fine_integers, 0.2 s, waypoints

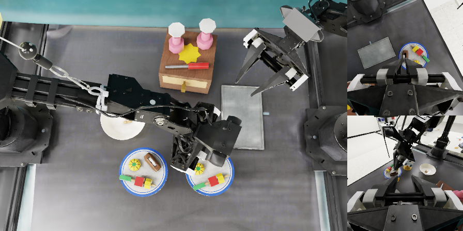R 63 -149 251, -64 69 -34, 73 68 1, 38. L -69 -85 158, -21 -53 -82, -92 40 -2, 5. Camera -173 1 787, 29 1 -96, 3 -100 -1
6291,-14854,25082,-7740,-17963,-5526,3759,-6886,-8466,15797,14222,-21824,4746,477

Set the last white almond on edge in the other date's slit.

6886,-15667,24410,-8272,-17750,-5563,3830,-7554,-9193,15128,14094,-21850,4745,0
